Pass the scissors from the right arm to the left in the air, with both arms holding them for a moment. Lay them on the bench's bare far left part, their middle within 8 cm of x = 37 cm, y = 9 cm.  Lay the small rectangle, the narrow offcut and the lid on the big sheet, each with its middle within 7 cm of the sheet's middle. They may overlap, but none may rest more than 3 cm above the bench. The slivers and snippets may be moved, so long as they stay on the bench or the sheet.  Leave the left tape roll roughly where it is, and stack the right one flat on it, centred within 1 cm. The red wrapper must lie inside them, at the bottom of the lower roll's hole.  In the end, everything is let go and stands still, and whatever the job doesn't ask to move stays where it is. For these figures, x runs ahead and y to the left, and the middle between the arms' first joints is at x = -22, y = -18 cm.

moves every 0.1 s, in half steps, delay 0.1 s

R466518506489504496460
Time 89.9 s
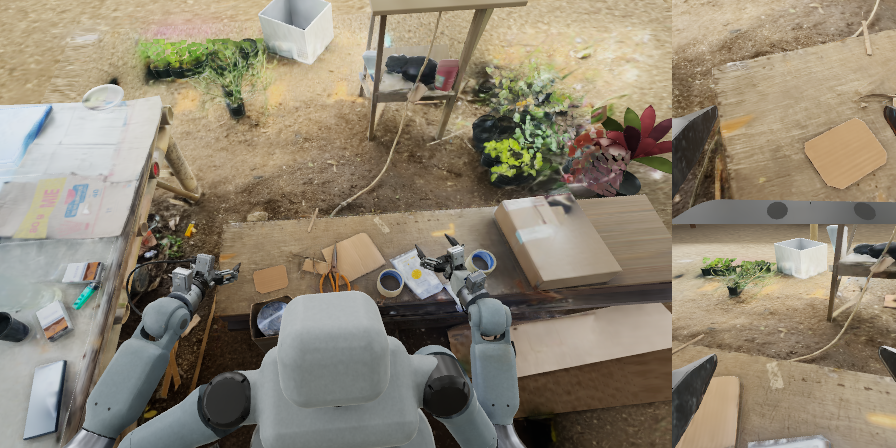C559 R566750388464526590593502536102e596763238 L407755372517561577598498480101e368708228

R431538511478506495460
R384542512473504493460e616446581
R367550513466506493476e677398645
R352576495456506487488e660404715
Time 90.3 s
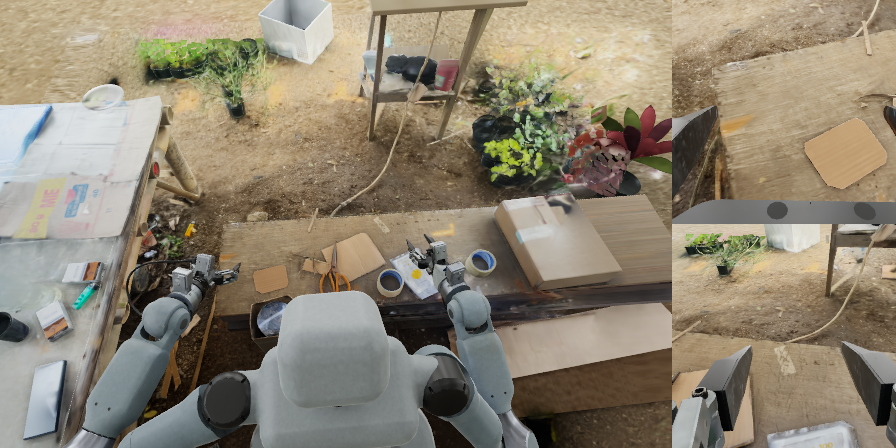C559 R551756393471541587596506529053e605761252 L407755372517561577598498480101e368708228

R342594481448508485500e595450774
R341604460444510479500e521496798
R341608441441510474500e440542796
R339608419440508472500e450446848
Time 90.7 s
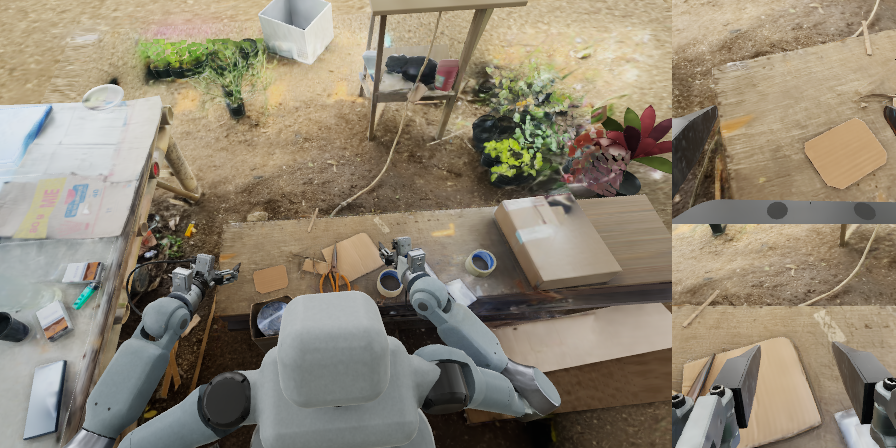C559 R529768392477561576597512519049e616754286 L407755372517561577598498480101e368708228

R334602405441506470500e443290913
R352604386441506463500e398192921
R387622370435512453500e340170885
R441626379441518443500e317192816
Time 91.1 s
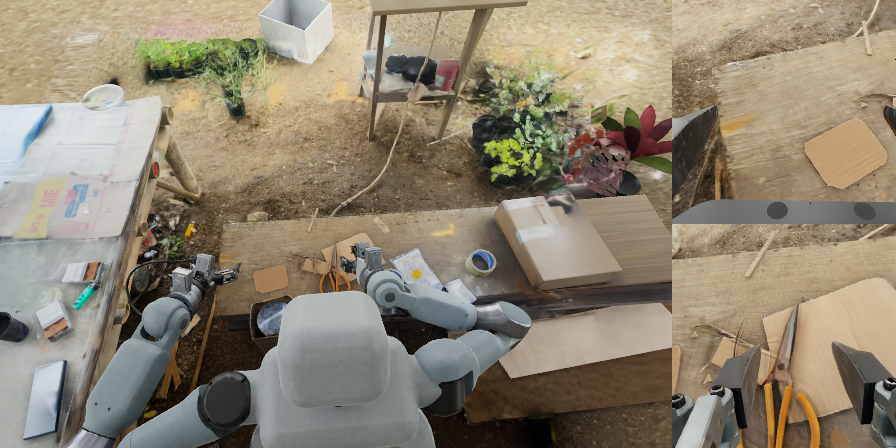C559 R493775379467576556594525521049e604742328 L407755372517561577598498480101e368708228

R490618402454522436500e311232741
R539578458477522444500e361300646
R545526511501512466500e433392556
R517502518505502491500
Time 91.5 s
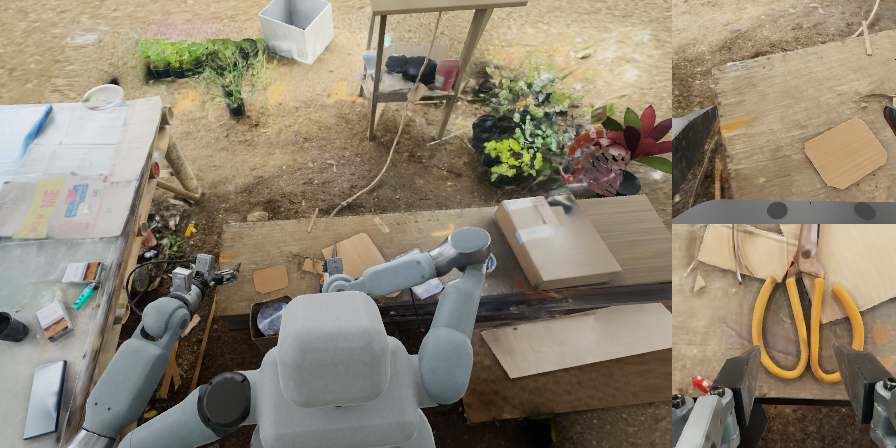C559 R491790367495591540600502508049e584714359 L407755372517561577598498480101e368708228

hold
hold
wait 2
R500524513
R498548525
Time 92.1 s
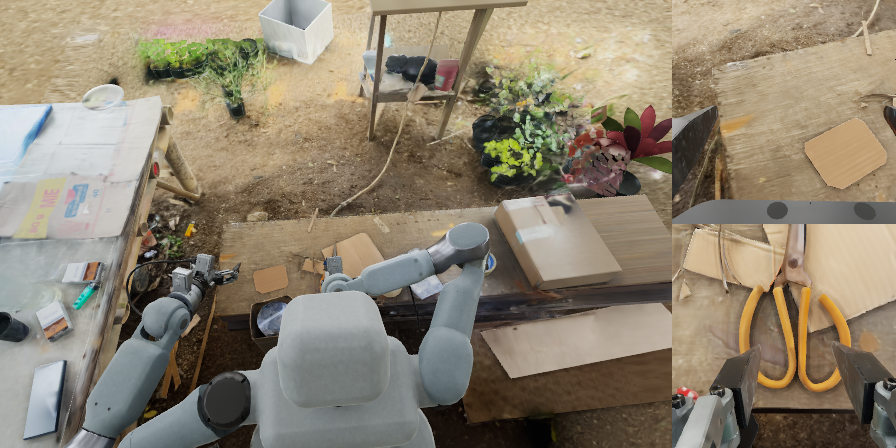C559 R490791369494591541600502509049e582711360 L407755372517561577598498480101e368708228

R503568528e490498505
R505572529e485492508
R506554527
R503538518
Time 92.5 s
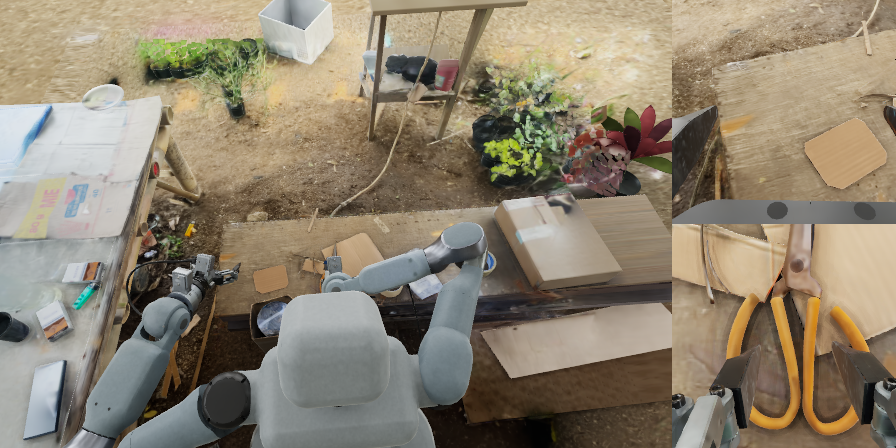C559 R491804375495591541600502509049e581711360 L407755372517561577598498480101e368708228

R498520506e487492506
R498508499e490488505
hold
hold
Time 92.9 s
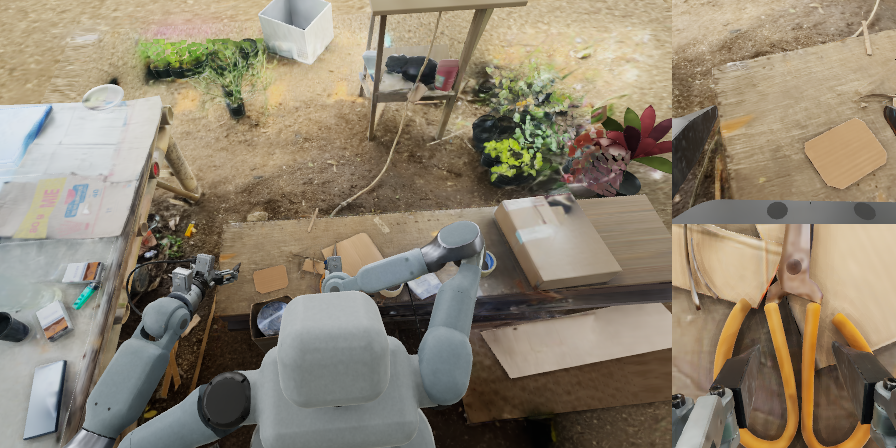C559 R491807375495591541600502509049e580711361 L407755372517561577598498480101e367708228

hold
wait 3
R500500500500500500462 L517506512499516504460
R500500500500500500462 L534514526496532507460
R500500500500500500474e487474506 L542522537493544508463
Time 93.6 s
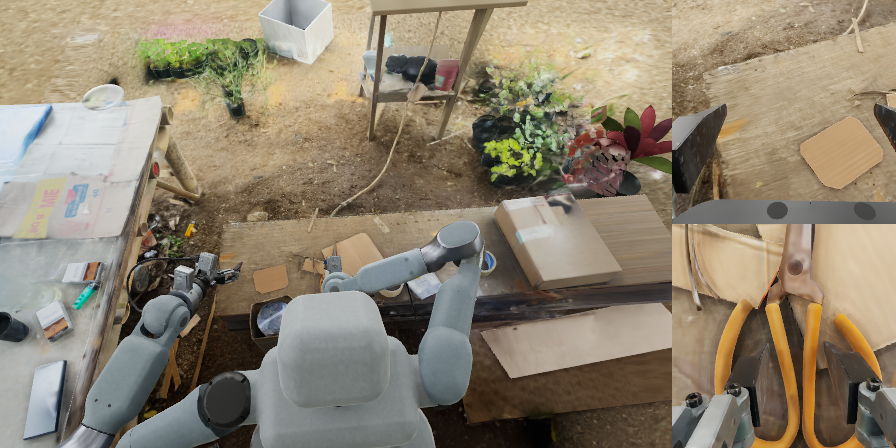C559 R491807375495591541600502509027e580710361 L412757374525563574595500467072e365706235

R500500500500500500485e484466510 L546524545492552510482
R499468504501494498485 L547526549494554513494e464476621
R498436506500492500485 L546524551494554513500
R485428525501474503490 L547526547492554510500
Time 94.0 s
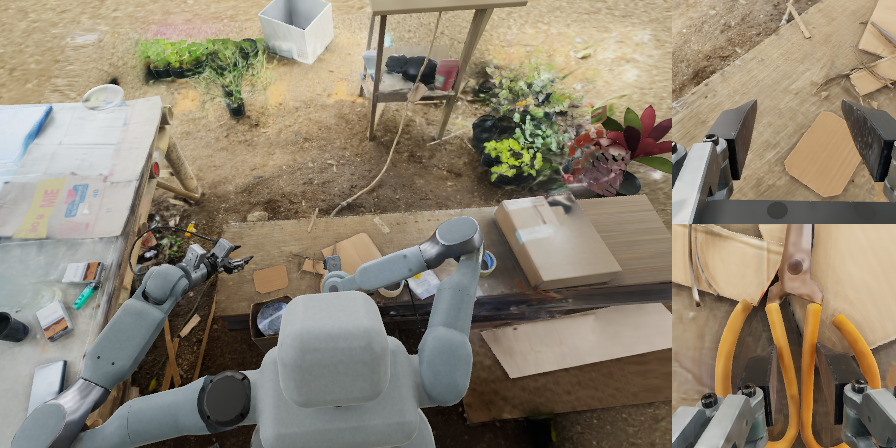C559 R490803375495592540599500511027e579705361 L422761382544568558576505436055e358703254

R482442536501456503490 L546524551492554510500
R482458542501450503490 L546526553494552511500
R483470545502448501490 L548522554494552511500
R486478548500448500490 L546524551492554512500
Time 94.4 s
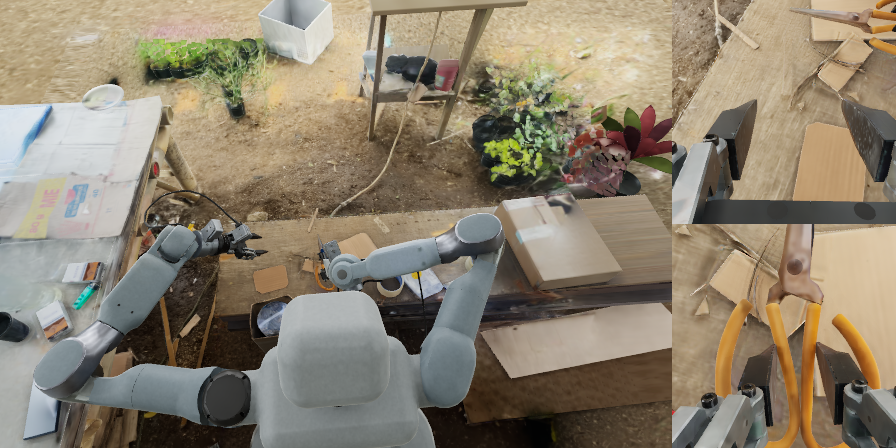C559 R485793381479591535587501549027e588696358 L436767393559575529538506408055e359701288

R486478548498450499490 L545524555494554513500
R487476551500450500490 L544526557494552513500
R486476550499450502490 L545526555494552513500
R486478548497450501490 L537520548495542509500
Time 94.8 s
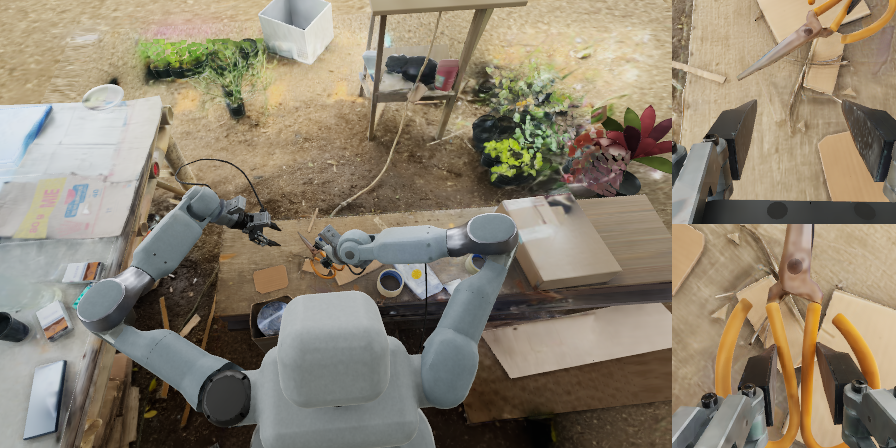C559 R481789388467591523559501581027e591689355 L449772403558581499495502400055e371699317

R482474549499450502490e465426505 L526518542496532507500
R483474551500448500490e450428511 L506514525498516506500e547478549
R486474550501446498490 L498506512e518474516
R489478547501458498490 L486502504
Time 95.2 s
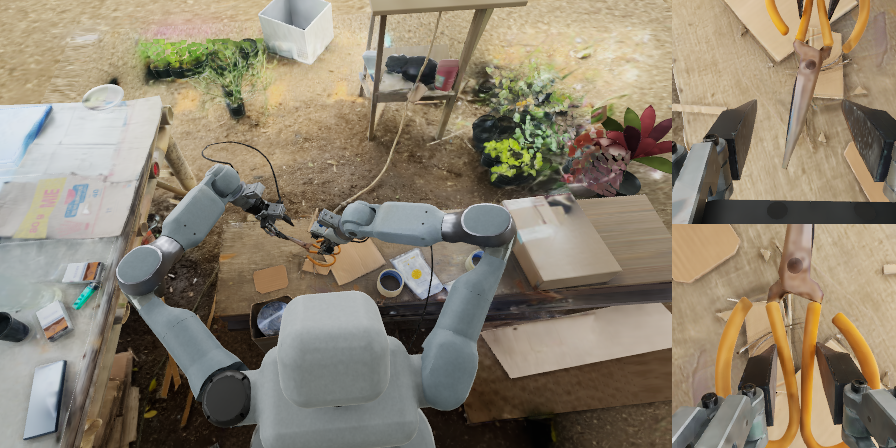C559 R478785396460591508521501598027e585681357 L453774408555583489480500402055e382697332

R488480536500466500490 L495500503
R494486519499482502490e461464504
R501490511e479470499
R504494501
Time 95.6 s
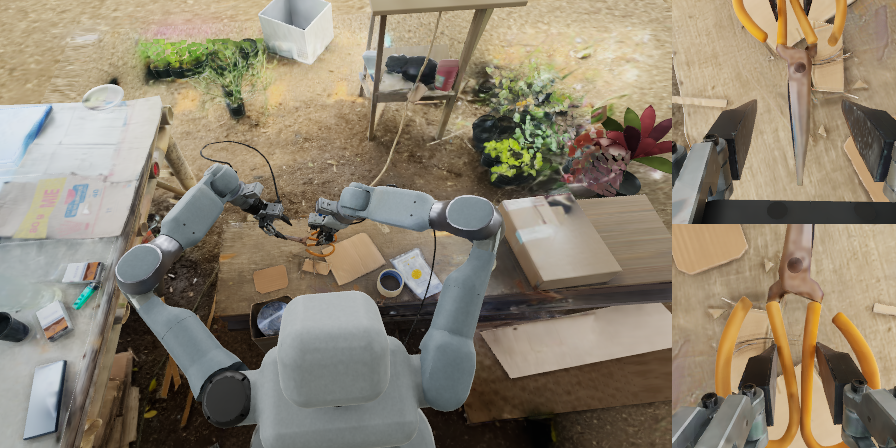C559 R477783401459591502507501600027e578676358 L452774408554583489480500402055e382696332

R501494498
R499492497
R499492497
R497494497
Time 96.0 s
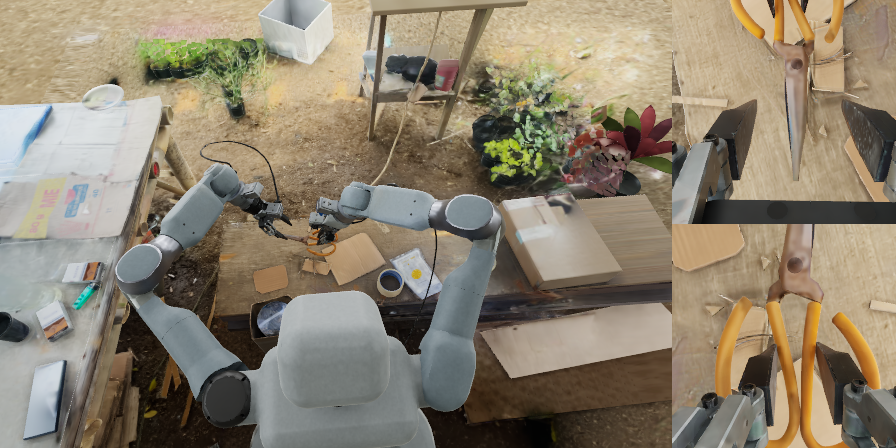C559 R477783401459591502507501600027e577675358 L452774408554583490480500402055e382696332

hold
hold
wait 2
L516524495
L533548490
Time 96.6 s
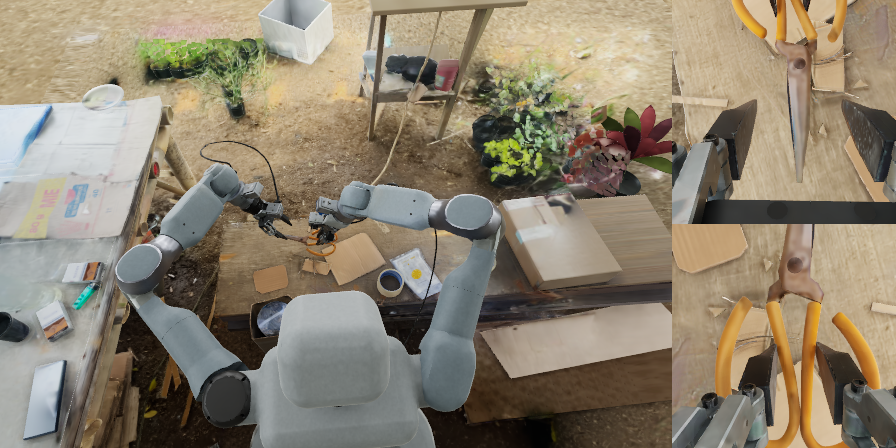C559 R477782401459591502507501600027e577675358 L453774409555583491481502402055e382697332

L539558479
L538554481
L523532489e513500513
L509514491e510492508
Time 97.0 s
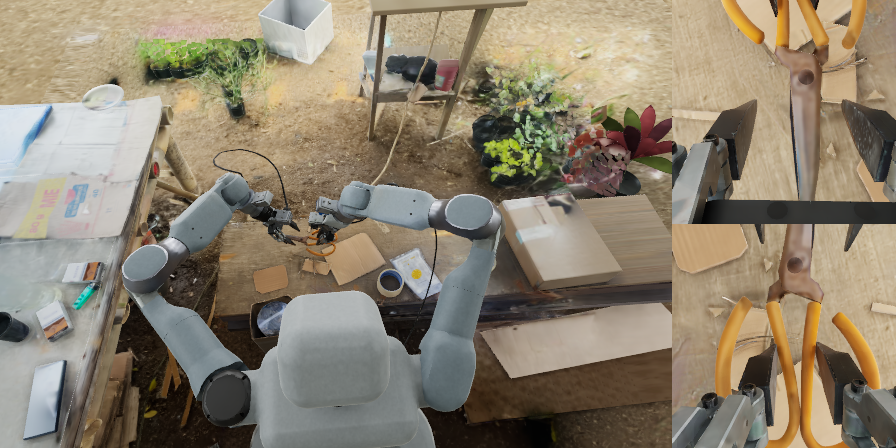C559 R477782401459591502507501600027e577675358 L460784406555583490481501402055e383699333

hold
hold
hold
hold
L503500499498502499460
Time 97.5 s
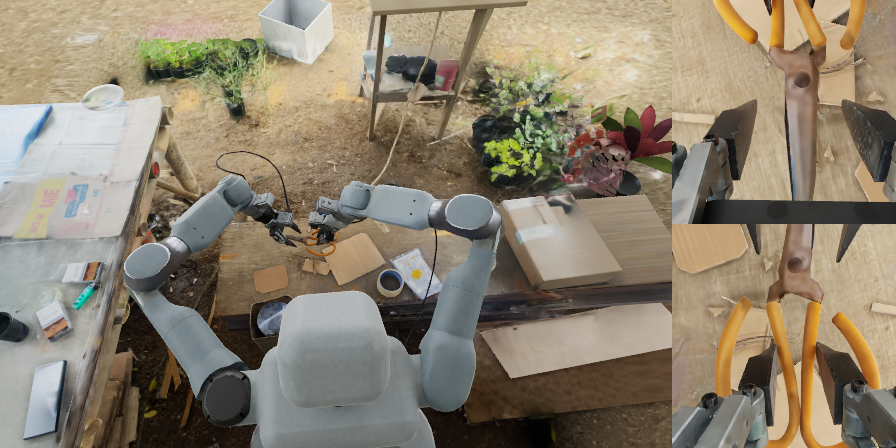C559 R477782401459591502507501600027e577675358 L459784406554583490481501402055e384698334

L501500498498502499460
L498500499500500500463
L498502499500500500482
L498502499500500500488
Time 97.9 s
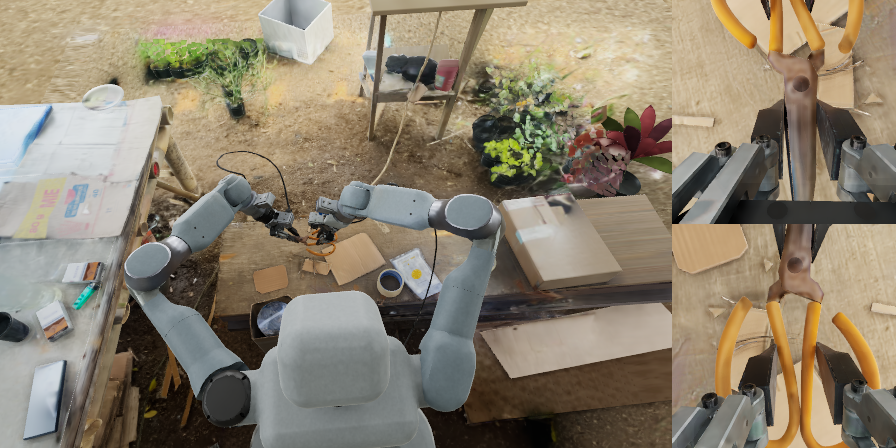C559 R477782401459591502507501600027e577675358 L460784406555583489480500402020e384698334

L500500500499500502488
L500500500499500502488
hold
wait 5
R500500500500500500521
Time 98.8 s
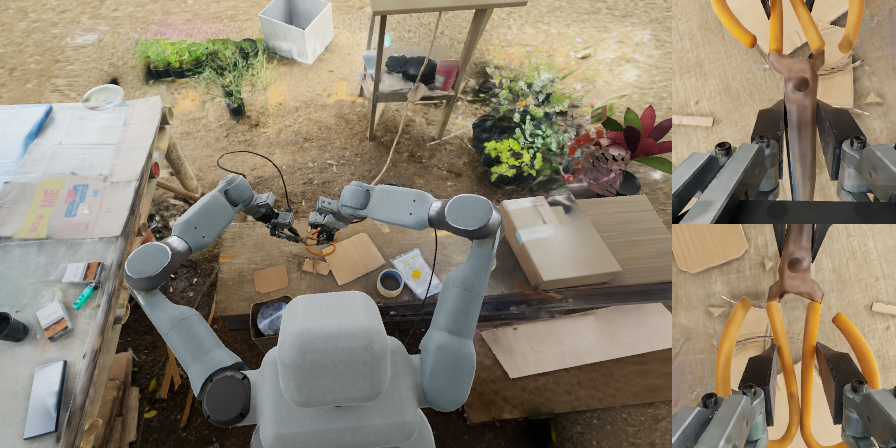C559 R477782401459591501507501600027e577674358 L460784406554583489480500402020e384698334

R500500500500500500521
R513474500500500500516e496464488
R525450500e504444476
R524462466502500507500 L469506504501494496490
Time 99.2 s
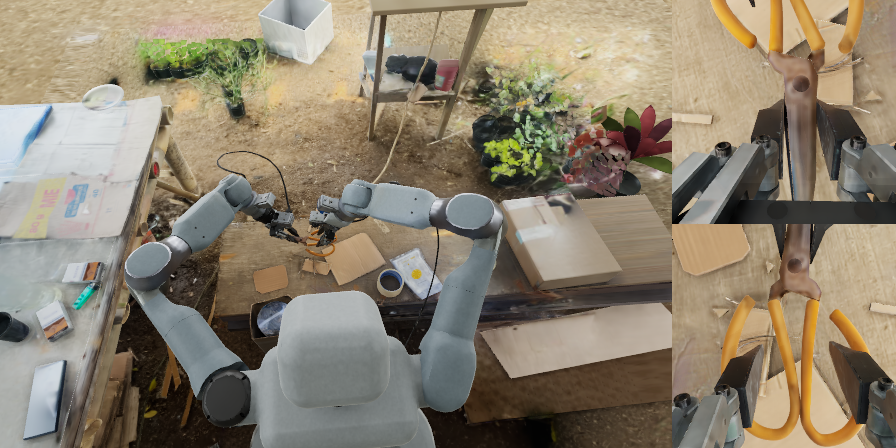C559 R479777401459591502507501600046e580672355 L459785406554584489480500402020e383698333

R516488425502502520500 L438516509499490496490
R505526390498500525500 L398530517499482496490e472504472
R491546375498500527500 L385534517499478496490e472504470
R488560365496500520500 L370536518499476497490
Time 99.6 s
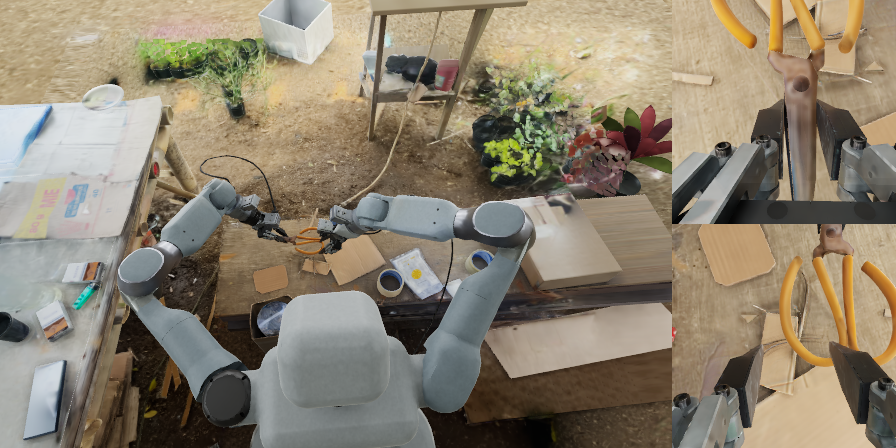C559 R479778386444582506509499600046e592673350 L442789408558582494490500400020e379700329

R492562365494500511500 L374534519499478496490
R489558368496500501500e523554501 L374538517499478496490
R490558370496500494500e507554511 L372538517499478497490
R487542388496498494500 L405556513499482497490
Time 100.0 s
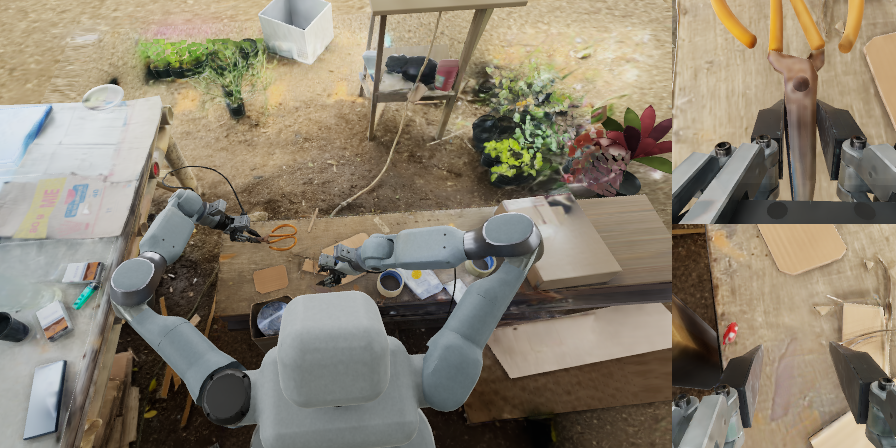C559 R478788365442581506511500599046e598681349 L420795411560580502503500400020e376703325

R490534410496498494500 L439572511501488498490e519530519
R492518449 L475568504e523522525
R498508474 L485556499
R500502494 L494528500
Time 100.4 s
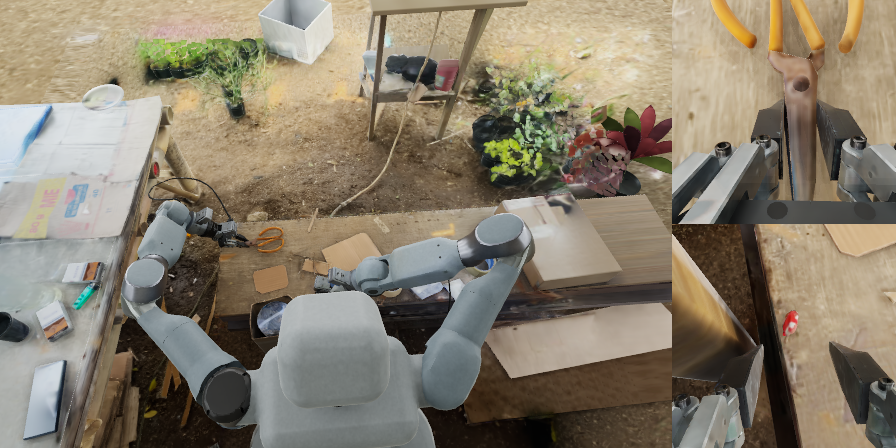C559 R476794351444583505510501599046e596685351 L409808412561579506510500400020e378709328

R499502496 L498512499
R499502496
R499502496
R499502496
R501502496
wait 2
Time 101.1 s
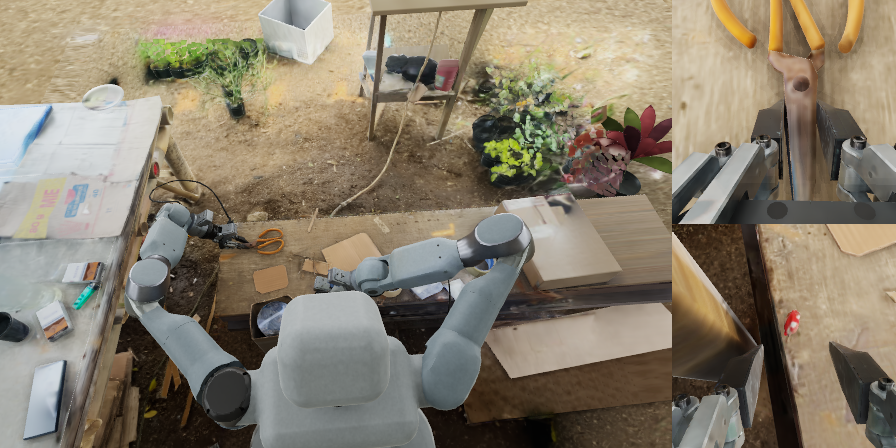C559 R476794351444583504510502599046e596686352 L409809412561579506510500401020e379710328

hold
hold
R485522501500498500500 L500500500500500500540
R470544503500496500500 L500500500500500500540
R463560504 L493466489499498502540
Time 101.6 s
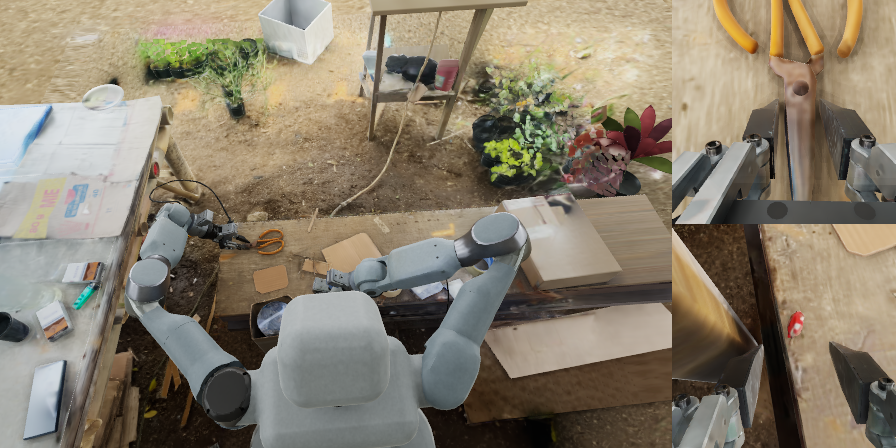C559 R473798350444583503508502600046e592688354 L409809412561579506510500401046e377708326

R460562508500498500500 L486432479499498504540
R468548506 L518434441499492510540e440406421
R478532510 L559458399498486518530e430406388
R487514508 L591476359493490521515
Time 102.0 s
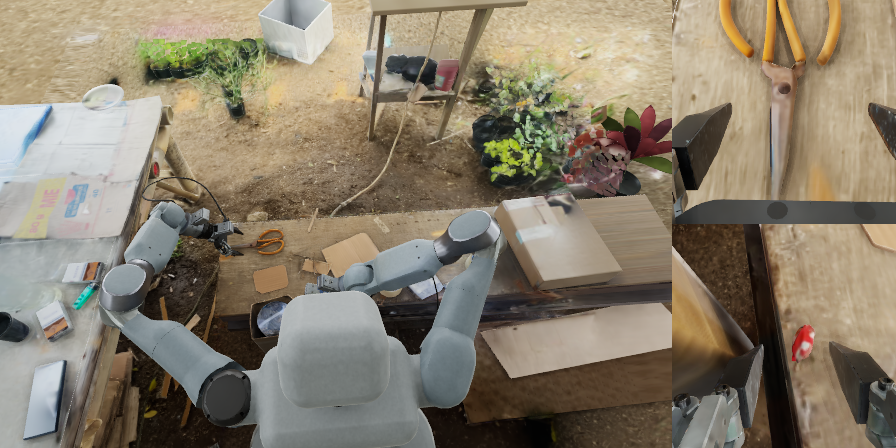C559 R468807351444583502507502600046e585694359 L407800406554584511518501402091e371699317

R494504504 L604474358494490519500
R501502504 L594476382497492516500
R501502504 L576480403498494512500
R501502504 L543486447
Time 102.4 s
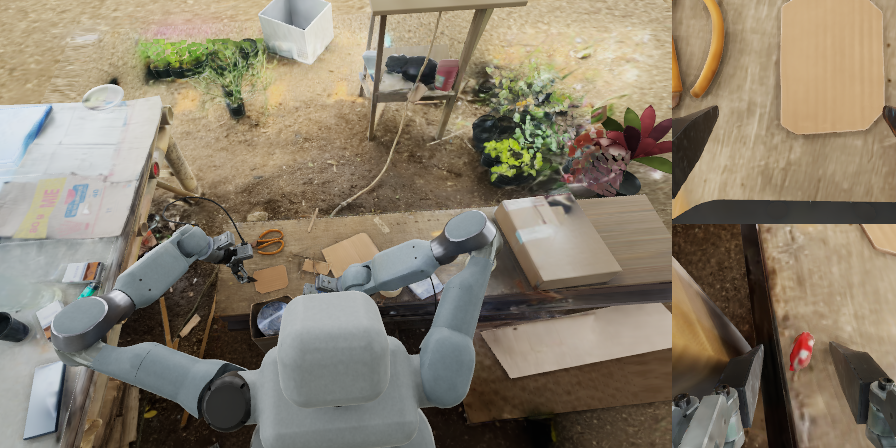C559 R466808351444583502507502600046e583696360 L424796379538592512530501405100e361691297

R501502504 L521492480
R501502504
R501502504
R501502504
hold
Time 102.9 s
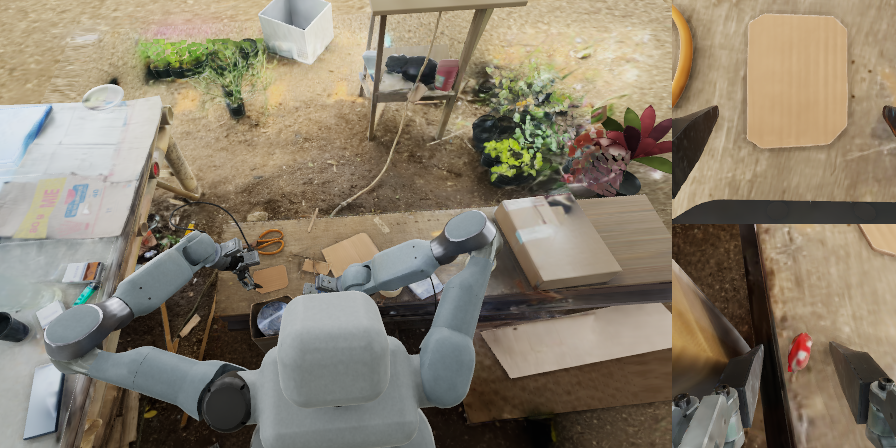C559 R466808351444583502507502600046e583696360 L426795377538592512529501404100e360691294

hold
hold
R502504501501500498460
R502506501501500498460
R501506496498500499466
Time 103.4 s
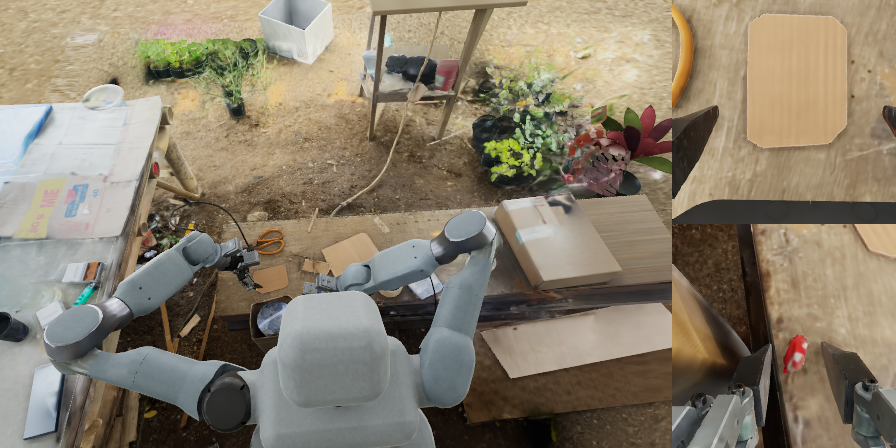C559 R466808351444583503507502600025e583696360 L426795377538592512529501404100e360691293

R504506501500500500485
R506506502501500498488
R506506502499500497487
R511482504499500497488
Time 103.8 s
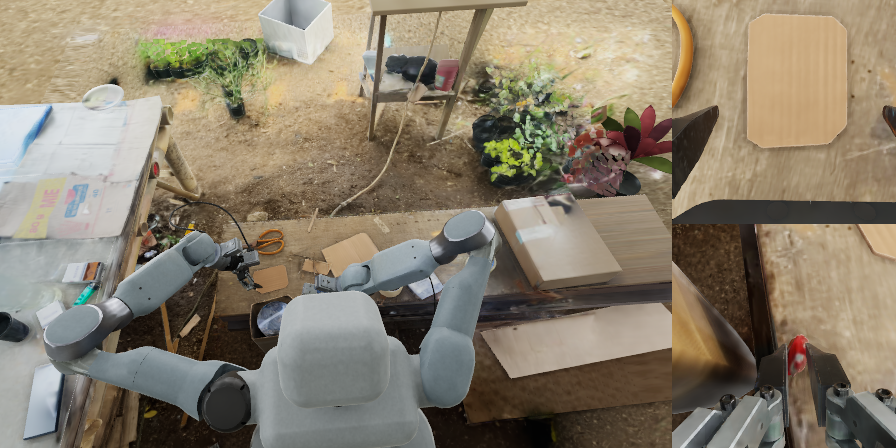C559 R465808351443582502506502600014e584695360 L426795377538592512529501404100e360691293

R519460506
R516446508
R511446506
R505466504
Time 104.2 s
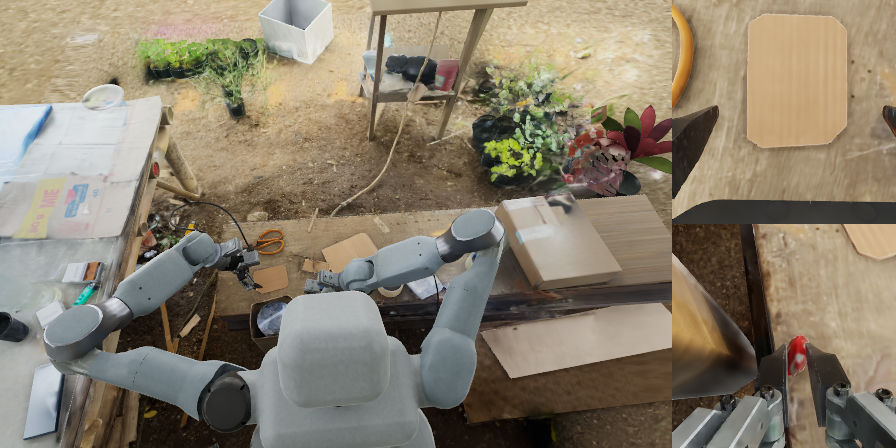C559 R469802352445584502507502600014e586691358 L426795377538592512529501404100e360691293

R500484500
R499492497
R499494497
R498494499
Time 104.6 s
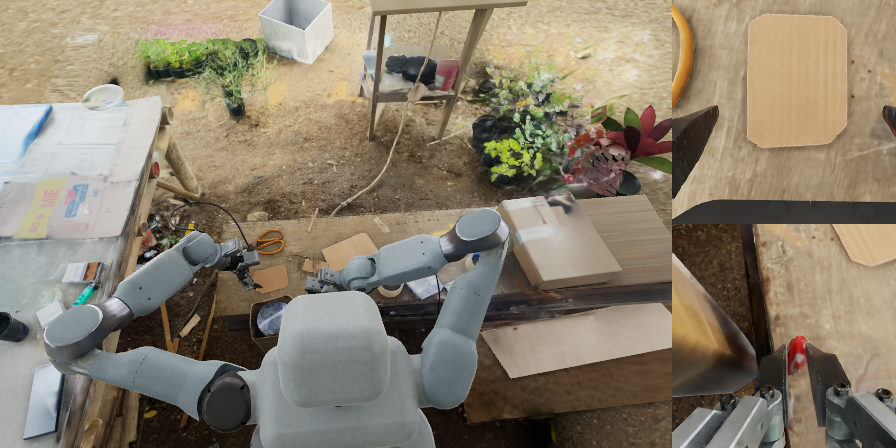C559 R469800353445583502506502600014e587689357 L426795377538592512529501404100e360691293

R498494499
R500494500
hold
hold
hold
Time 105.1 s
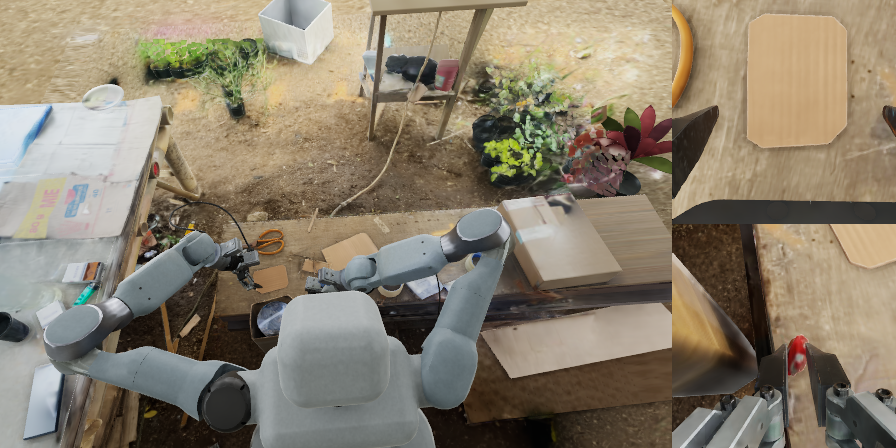C559 R469799353445583502506502600014e589688356 L426795377538592512529501404100e360691293

hold
R535492508501502498490
R571486515501502496490
R608482525501502492490
R625480529499502491490
R632478535501504492490
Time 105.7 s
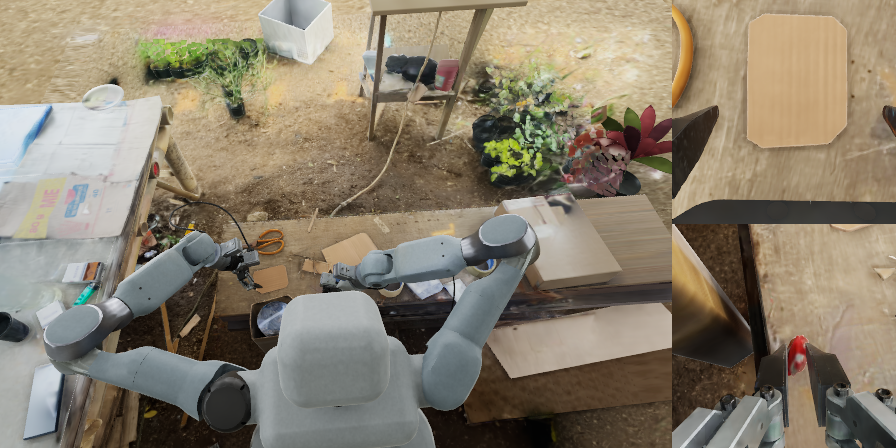C559 R488795357448585502507502600014e603683345 L426795377538592512529501404100e360691293

R635478532501504490490e591482404
R633478531499504489490e583492401
R630478533499504491490
R633480538501504492490
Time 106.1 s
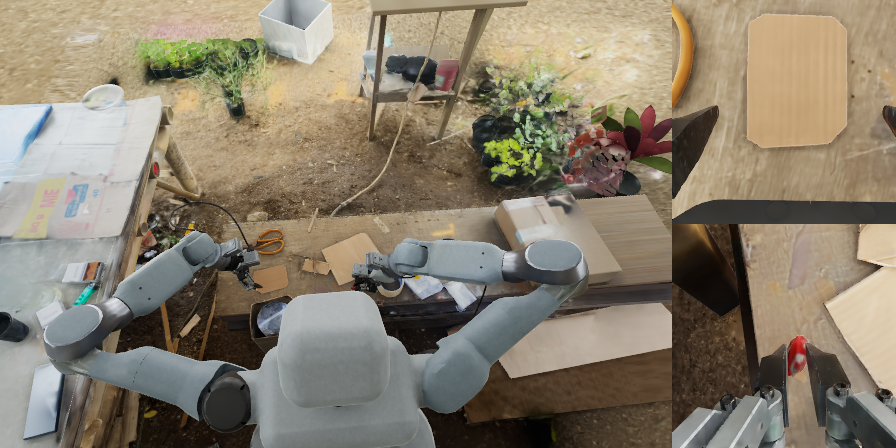C559 R515790362453588501507502600014e619680326 L426795377538592512529501404100e360691293

R634482540501506492490
R618504539501506492490
R604526537503506492490
R555562518499504496490e506526500
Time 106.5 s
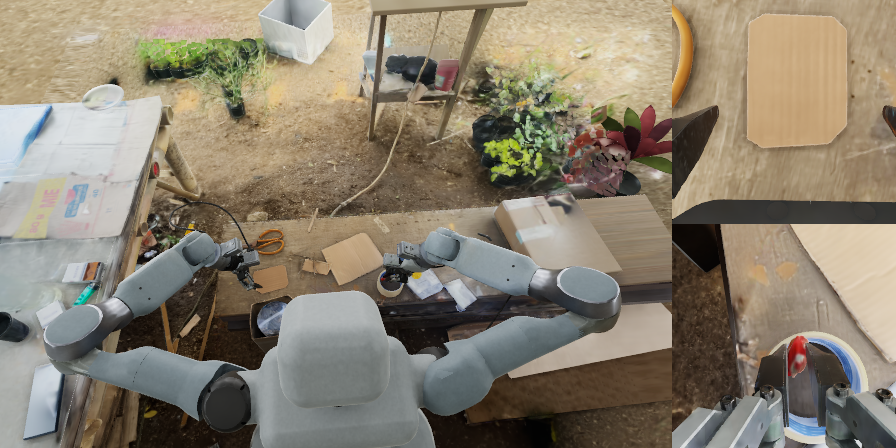C559 R539790369459591503509501600014e627682314 L426795377538592512529501404100e360691293

R510586508e489526540
R492582497
R494564498
R498534499
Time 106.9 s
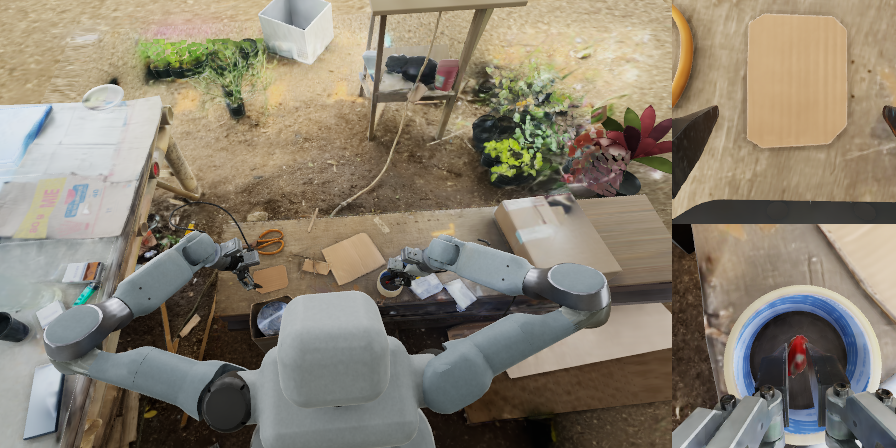C559 R539805370458591503511501599014e626685317 L426795377538592512529501404100e360691293

R503514499
R501502503
hold
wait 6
R500500500500500500514 L510524501
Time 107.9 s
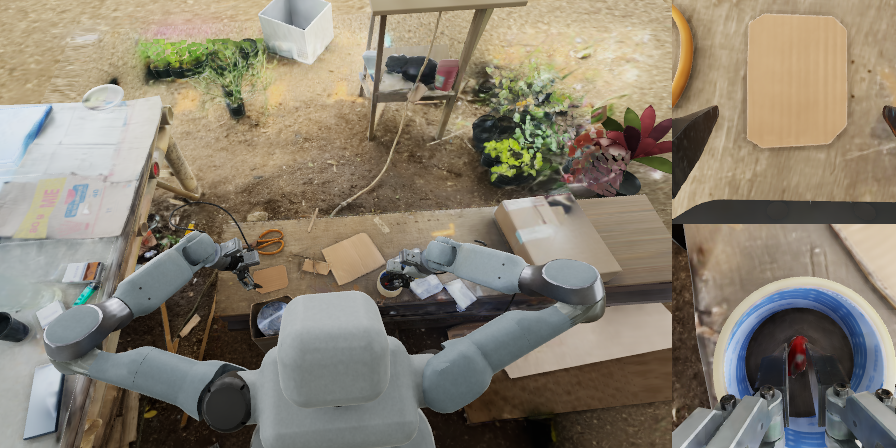C559 R539806370459591503511502599014e625686319 L426795377538592512529501404100e361691295

R500500500500500500514 L522548505
R506464500500500500511 L528566505
R513428500 L526570504
R534408511503498499500 L520556503
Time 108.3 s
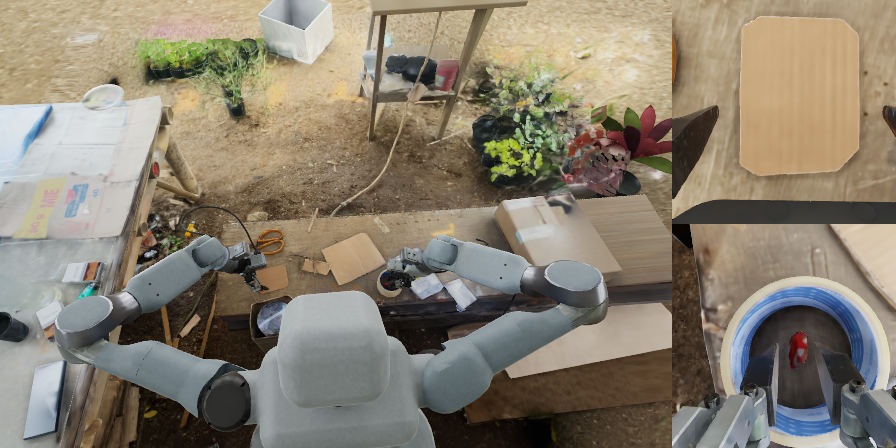C559 R541799370460591502511502599026e627685315 L432806378538592512529501404100e362692300

R556406516503496497500 L514538503
R594442535504492495500e525520443 L505518504
R622478551503488492500e515524467 L501506504
R635494555501490492500 L501500504
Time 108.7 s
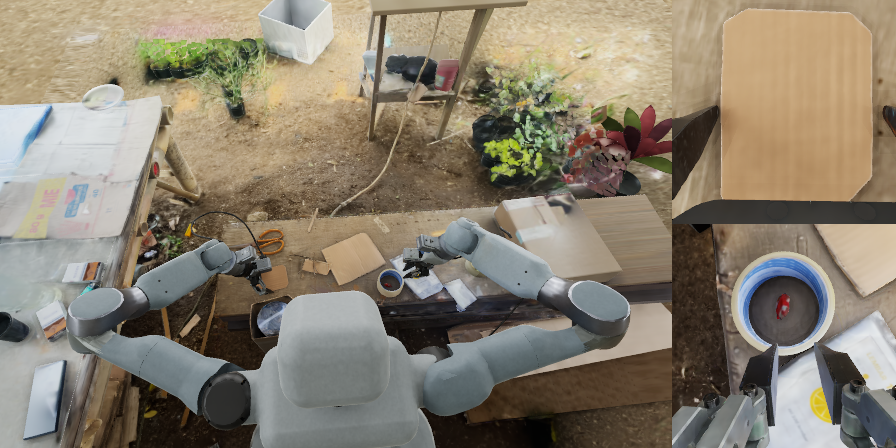C559 R558788374464593500502501600026e631686306 L433811378538592512529500404100e364694305

R635494555503490491500
R640498553501490490500
R639498550501488490500
R643498552502488488500e491504527
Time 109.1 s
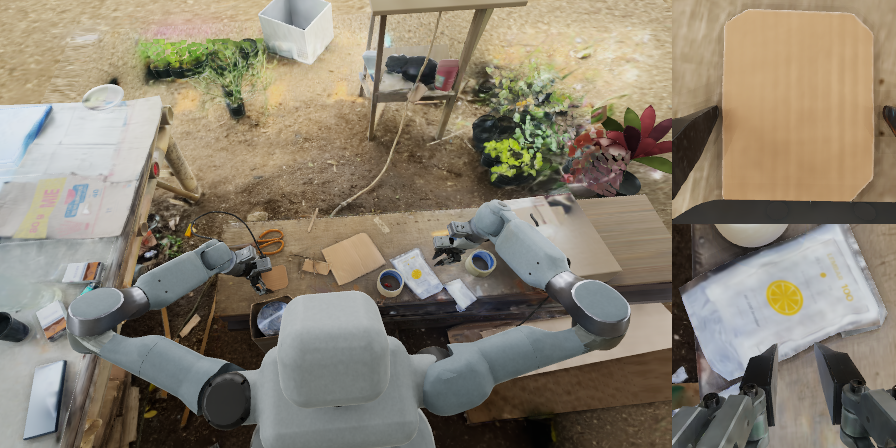C559 R585786385470595498491499600026e630686307 L433811378538592512529500404100e364694305

R642500549500488487500e489506534
R639498552499488489500
R639498550502488488500
R623498543501492490500
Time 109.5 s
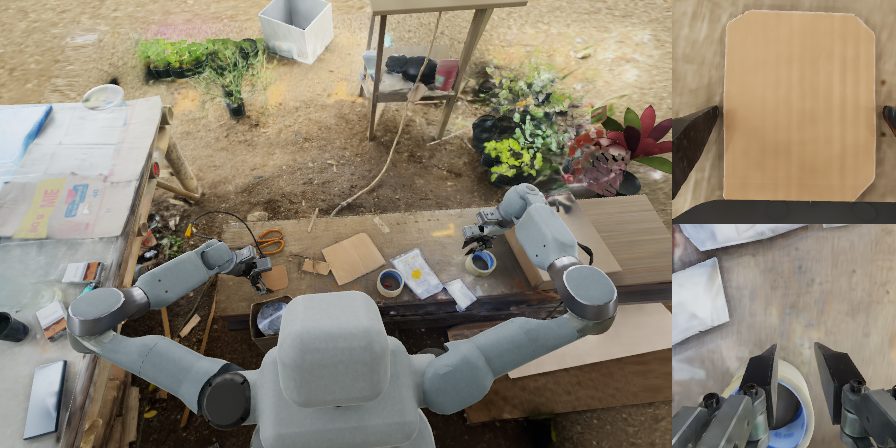C559 R610786394477597495480500598026e627685314 L433811379538592512529501404100e364694305

R601500531499494491500
R557500519500496494500
R522500505
hold
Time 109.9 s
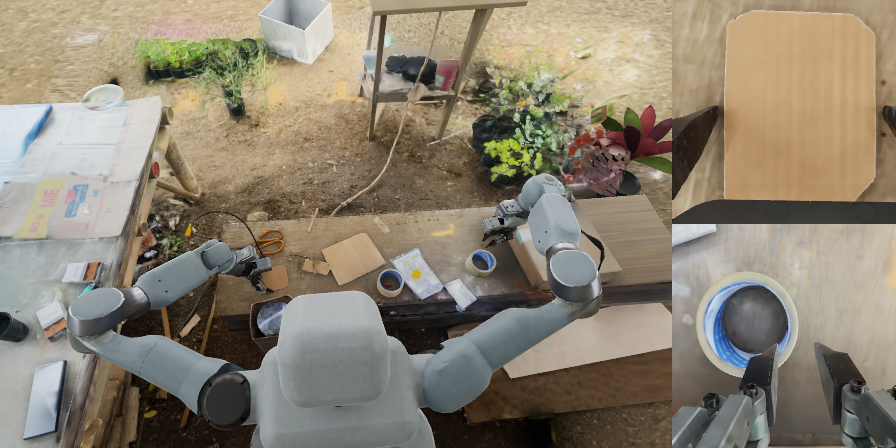C559 R626786399482598495476501597026e624685322 L433811379538592512529501404100e364694305

hold
hold
L500500500500500500473
L500502500500500500473
L501470496498502499480
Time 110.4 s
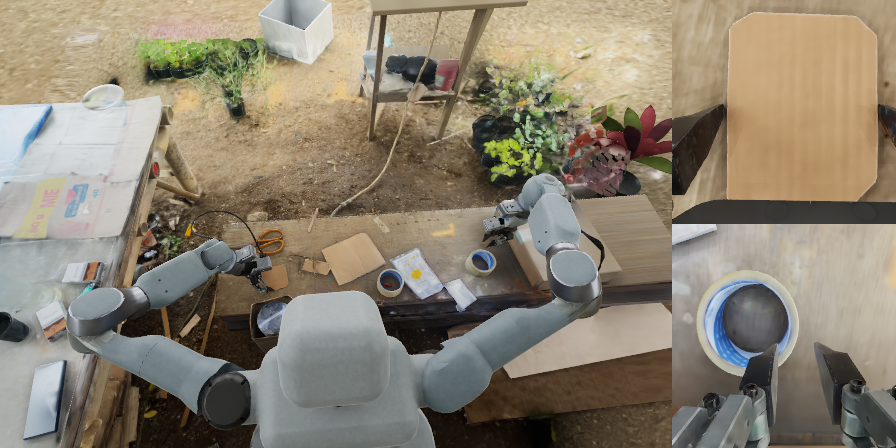C559 R626786399482598495476501597026e624685322 L433810379538592513529501404089e364693305

L502442494498502499485
L547440509500506500485
L596454517503514499485
L625474516503520499490
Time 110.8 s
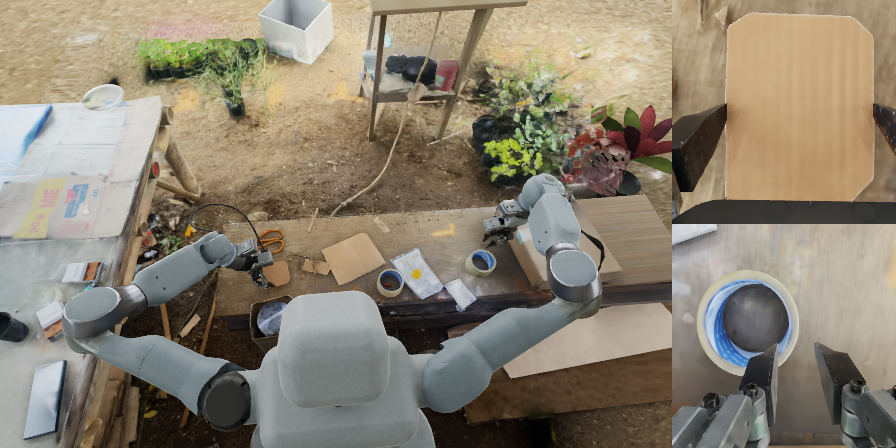C559 R626786399482598495476501597026e624685322 L442801381539592510525500403089e367691309

L625488516500518500490
L628496515500518500490
L626498521500518500490
L624500520500518500490e587488592
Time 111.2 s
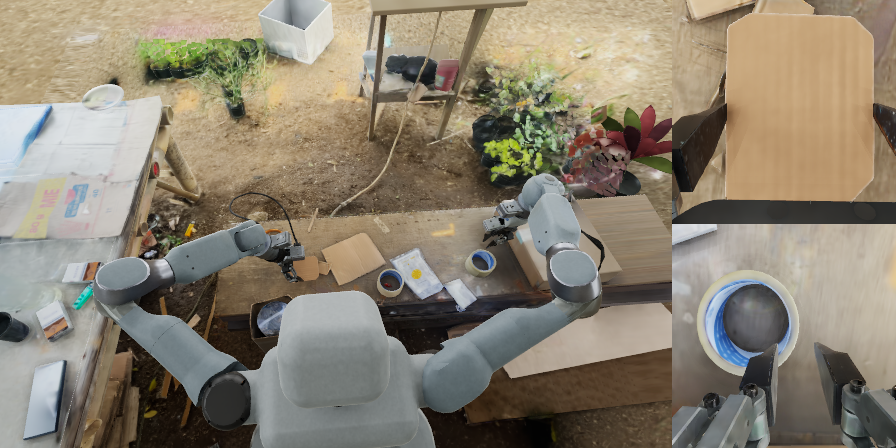C559 R626786399482598495476501597026e624685322 L466799384540592506514500401089e377689324

L623502522500518500490e596486587
L619506523501518503490
L620506525500516500490
L613518521500514500490
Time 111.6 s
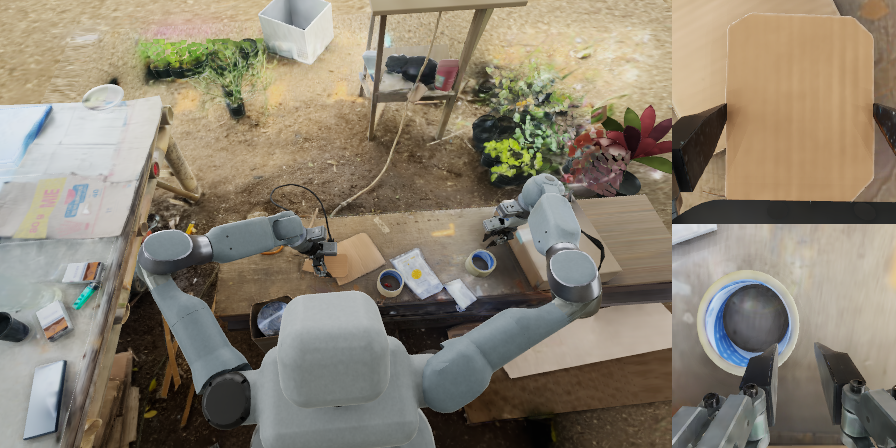C559 R626786399482598495476501597026e624685322 L496800388540592499499500400089e398689343

L601530521500514500490
L556540510500508500490e563518532
L513546506e527518513
L488532504
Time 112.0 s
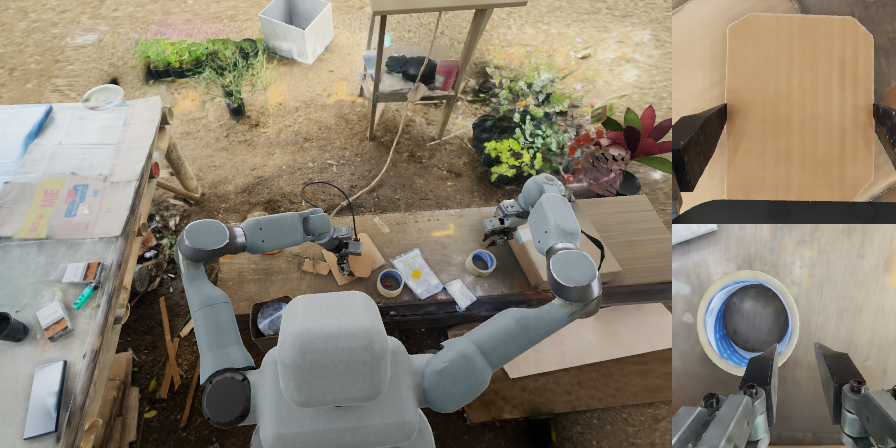C559 R626786399482598495476501597026e624685322 L509806391540591498493501400089e412693351

L494514500
hold
hold
hold
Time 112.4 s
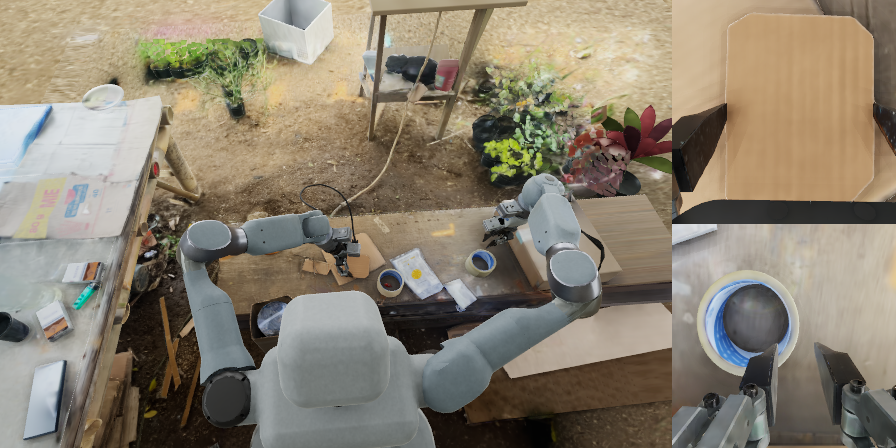C559 R626786399482598495476501597026e624685322 L509808391540592497493500400089e412694351

hold
L498500499500500500514
L498500499500500500512
L490474499500500500510
L478448501
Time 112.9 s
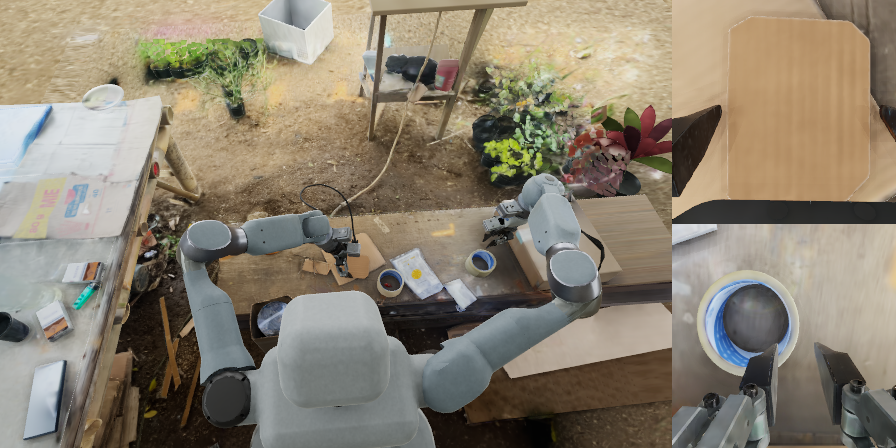C559 R626786399482598495476501597026e624685322 L508807391540592497493500400100e410692350

L443442506503508499500
L416450506504516499500
L390468508504516499500
L387478505504518499500
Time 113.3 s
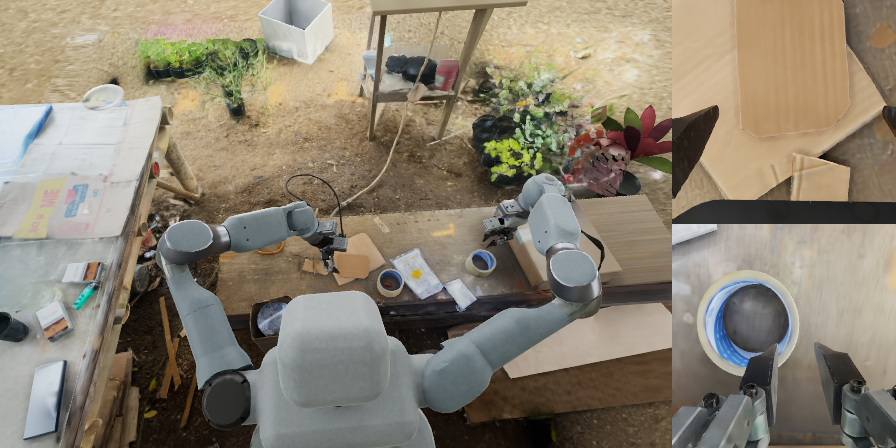C559 R626786399482598495476501597026e624685322 L495798392541591496485502401100e403686345

L380484505506518500500
L382482505506518500500
L404486504504514499500
L426488507503510499500
